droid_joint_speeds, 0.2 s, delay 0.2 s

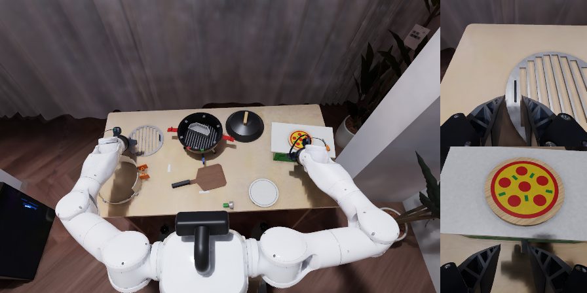R joints -30 -10 13 -99 109 38 -30, 469 -415 112, 50 -4 -86, -9 -100 -1, 35. L joints 31 -37 -14 -58 -88 31 10, 616 417 57, 63 4 -77, 7 -100 0, 20. Camera -100 -43 1224, 50 -1 -87, -3 -100 -1

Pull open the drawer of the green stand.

[-0.04, -0.03, -0.02, 0.04, 0.00, -0.09, 0.00, 0.58, 0.00, 0.00, 0.00, 0.00, 0.00, 0.00, 0.00, 0.77]
